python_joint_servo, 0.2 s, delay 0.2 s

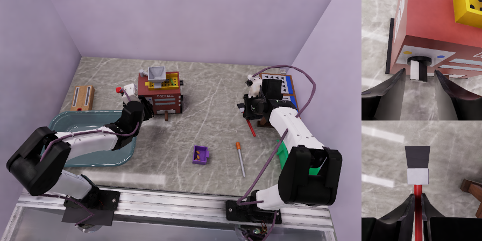R joints -1 88 61 -27 -11 -11, 370 -283 110, 58 18 -80, 26 -97 -3, 9. L joints -33 86 36 26 -31 -34, 374 144 111, 94 0 -35, 13 -93 34, 36. Camera -104 -37 849, 49 3 -87, 7 -100 1
right.servo_j([-0.023, 1.539, 1.060, -0.472, -0.188, -0.196])
right.gripper.move(0.009)
left.servo_j([-0.575, 1.510, 0.622, 0.452, -0.539, -0.601])
left.gripper.move(0.036)

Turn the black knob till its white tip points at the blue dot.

right.servo_j([0.141, 1.357, 0.930, -0.377, -0.107, -0.104])
right.gripper.move(0.000)
